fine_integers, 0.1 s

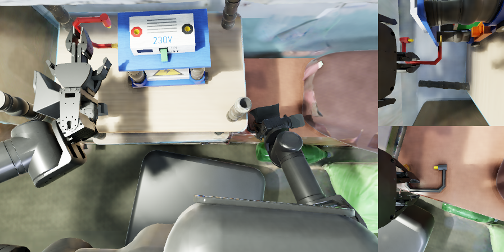R 326 -231 -298, 5 4 -100, -96 -26 -5, 32. L 449 318 217, 100 10 -1, -10 99 2, 11. Camera 168 55 730, 16 1 -99, 5 -100 0
32559,-23097,-29768,-24533,18696,-242,3238,44942,31785,21671,-660,15766,897,1073

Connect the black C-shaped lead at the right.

32757,-23882,-28126,-24299,18529,241,3200,45176,29255,21436,-565,15697,760,0
